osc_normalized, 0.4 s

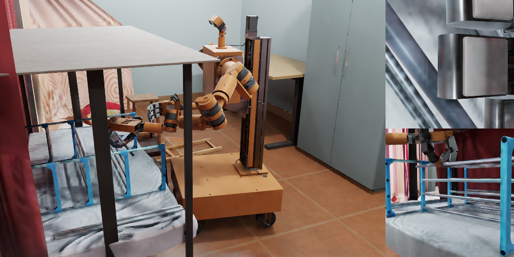R 321 -323 217, -5 99 12, -59 -12 80, 114, tips -131 -31 146, -225 -161 109, -204 -194 105, -174 -219 94. L 628 297 220, -8 -5 -100, 91 41 -9, 0, tips -140 68 119, -121 92 111, -67 84 92, -45 109 84. Base. Camera 587 2128 964, -17 -92 -34, -98 18 0

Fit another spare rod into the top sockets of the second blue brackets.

[0.000, 0.000, 0.000, 0.000, 0.000, 0.000, -0.99, 0.000, 0.000, 0.000, 0.000, 0.000, 0.000, 0.000, 0.000, 0.000, 0.000, 0.000, 0.000, 0.000, -0.017, 0.000, 0.000, 0.000, 0.000, 1.00, 0.000, 0.000, 0.000, 0.000, 0.000, 0.000, 0.000, 0.000, 0.000, 0.000, 0.000, 0.000, 0.000, 0.000, 0.000]
